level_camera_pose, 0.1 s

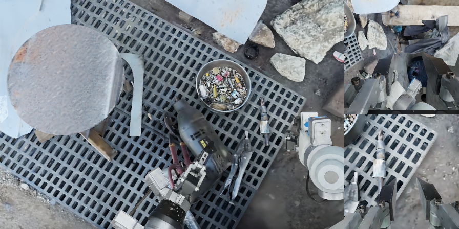R 316 1279 326, -4 87 49, 100 0 8, 28. L 73 1020 223, 47 24 85, 24 -96 14, 36. Camera 1373, 0 96 28, 100 0 0
R579820331496587549600500508028 L518755306547524585524404514036

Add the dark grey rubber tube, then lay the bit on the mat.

done
